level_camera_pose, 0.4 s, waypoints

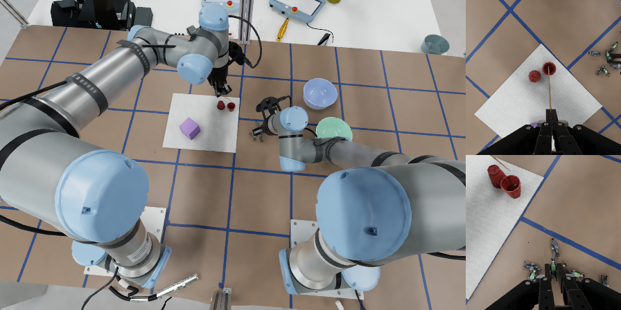R 136 844 420, -17 92 35, 91 1 41, 13. L -47 703 499, -1 100 -1, 65 0 -76, 2. Camera 883, 1 94 33, 100 -1 0
R534711355483592535591501541013 L488676375499600499565500424002

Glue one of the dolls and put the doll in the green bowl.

R525708359453576544569500573000 L488677375499600499565500424000
